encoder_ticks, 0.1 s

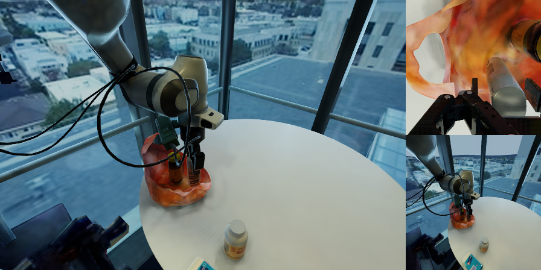R joints -5 18 4 -131 -5 146 33, 521 -16 80, -2 0 -100, 50 87 -1, 60. Camera 160 -364 516, 65 55 -53, 65 -76 0
1987,2250,2090,556,1991,3713,2424,60

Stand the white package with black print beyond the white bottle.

1987,2236,2090,540,1991,3730,2424,18
